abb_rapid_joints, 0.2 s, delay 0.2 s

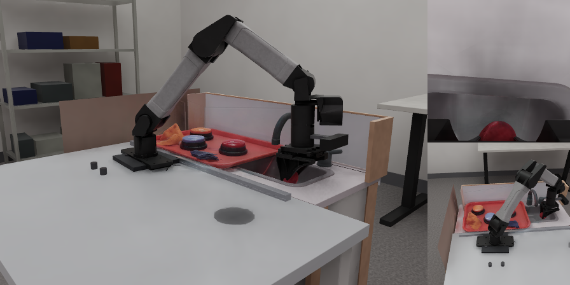R joints -53 130 96 -52 2 28, 251 -311 49, -1 -7 -100, -99 -16 2, 33. Camera -471 -969 383, 57 78 -24, 81 -59 0
MoveAbsJ [-52.9,130.3,95.5,-52.4,2.4,27.6], vmax, fine, tool0;
g_MoveTo 33.4;

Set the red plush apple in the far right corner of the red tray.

MoveAbsJ [-55.3,116.2,93.9,-59.9,1.5,7.2], vmax, fine, tool0;
g_MoveTo 27.7;
